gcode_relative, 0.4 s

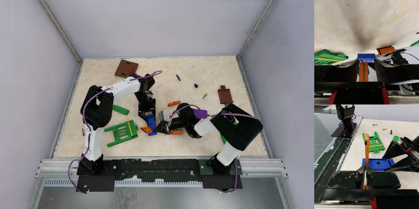R 171 17 75, -14 97 -19, 99 14 -2, 0. L 249 40 53, -31 -28 -91, 12 -96 25, 46. Camera -108 -19 862, 48 3 -88, 0 -100 -3

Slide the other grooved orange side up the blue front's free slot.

T1 G91 G1 X-0.1 Y0.2 Z0.0
T2 G91 G1 X0.0 Y0.0 Z0.0 A0.0 B0.0 C0.0 S34.1
